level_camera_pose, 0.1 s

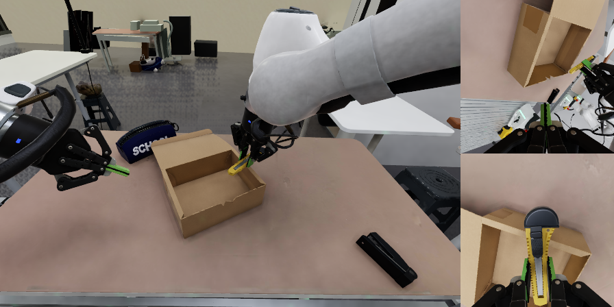R 60 353 423, -11 99 12, 73 16 -67, 25. L -204 281 288, 76 62 19, 38 -66 64, 0. Camera 484, 3 62 78, 100 -4 0
R515588356489599512573516433025 L449570322576562519538434564000

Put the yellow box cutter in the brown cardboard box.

R501589353488598518559521422000
